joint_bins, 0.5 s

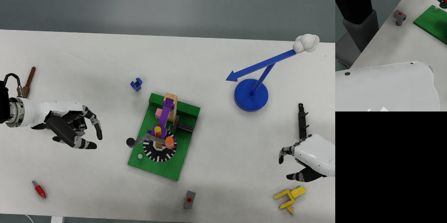R joints 32 -72 38 98 -94 12 26, 324 -264 120, -31 61 -73, 88 47 2, 30, tips -42 129 184, -42 177 195, -48 131 147, -67 136 137, -87 143 129. L joints -106 60 20 -87 -1 -40 29, 337 160 261, -46 -83 -31, 74 -17 -65, 22, tips 18 112 196, 17 170 199, 28 130 154, 49 134 148, 71 139 144. Camera 195 9 956, 30 2 -96, 6 -100 0

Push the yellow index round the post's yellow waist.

93 118 109 114 80 60 125 99 128 128 128 128 128 128 128 128 128 128 128 128 128 128 128 113 170 151 102 176 131 128 52 128 128 128 128 128 128 128 128 128 128 128 128 128 128 128
